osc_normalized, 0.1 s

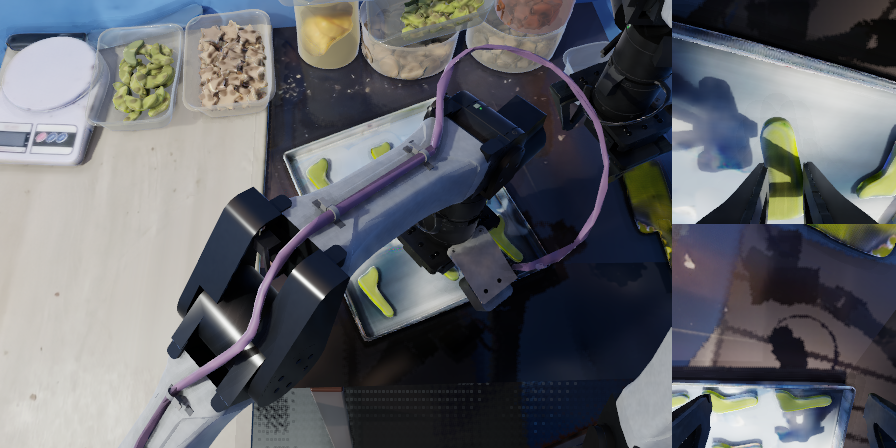R 351 -338 106, -1 1 -100, -97 -26 1, 79. L 274 -141 28, -2 3 -100, -48 88 4, 17. Camera -3 -3 688, 47 -3 -88, -15 -99 -5

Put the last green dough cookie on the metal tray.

[0.000, 0.000, 0.000, 0.000, 0.000, 0.000, -0.78, -0.004, 0.002, -0.025, 0.000, 0.002, -0.038, 0.91]
